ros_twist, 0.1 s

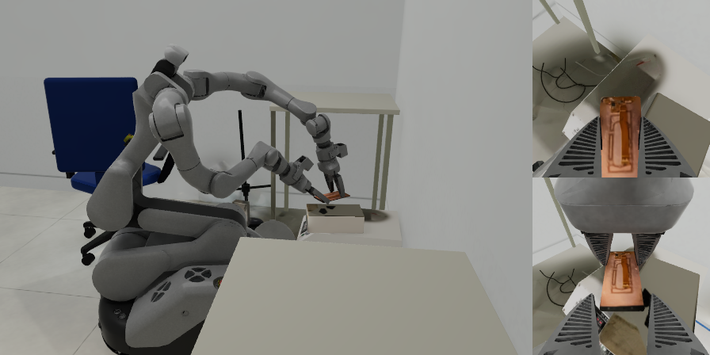R 544 253 468, 67 35 -66, 47 -88 0, 90. L 625 296 475, 30 16 -94, 47 -88 0, 64. Base. Camera 233 -1596 1238, 4 94 -34, 100 -4 0

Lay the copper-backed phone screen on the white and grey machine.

right_twist: {linear: {x: 0.011, y: 0.003, z: -0.006}, angular: {x: 0.00, y: 0.00, z: 0.00}}
right_gripper: {position: 0.090}
left_twist: {linear: {x: 0.000, y: 0.000, z: 0.000}, angular: {x: 0.00, y: 0.00, z: 0.00}}
left_gripper: {position: 0.061}
cmd_vel: {linear: {x: 0.000, y: 0.000}, angular: {z: 0.00}}
